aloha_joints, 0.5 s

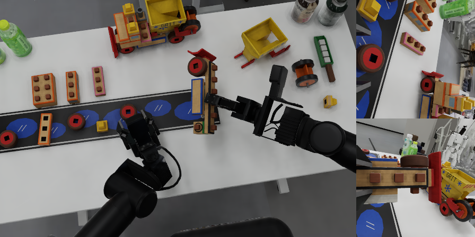R joints -31 -54 62 -101 -119 11 -1, 480 -98 161, 56 73 -39, 6 -51 -86, 31. L joints -16 22 -56 -84 52 -2 63, 499 127 45, 83 26 -49, 30 -95 1, 65. Camera 140 51 1113, 30 -5 -95, -16 -99 0
[-0.277, 0.379, -0.974, -1.466, 0.916, -0.030, 1.098, 0.61, -0.533, -0.946, 1.074, -1.757, -2.073, 0.198, -0.019, 0.29]

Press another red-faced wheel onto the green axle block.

[-0.297, 0.359, -0.968, -1.398, 0.920, -0.037, 1.057, 0.62, -0.534, -0.945, 1.073, -1.757, -2.074, 0.198, -0.017, 0.00]
